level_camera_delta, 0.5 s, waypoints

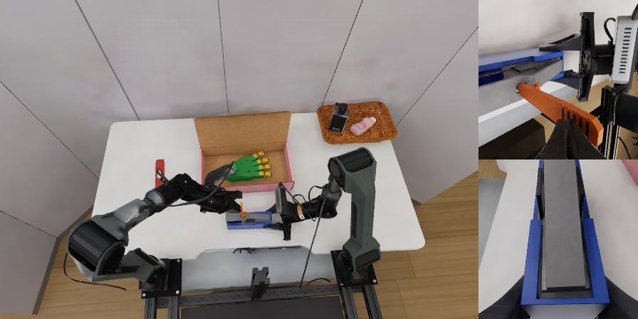R 75 1023 315, -83 56 -2, -3 0 100, 45. L -28 871 307, 68 73 -2, 73 -68 3, 0. Camera 1051, -2 88 48, 100 2 0

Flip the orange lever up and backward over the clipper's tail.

R501502499499500499455 L548504508502498506500
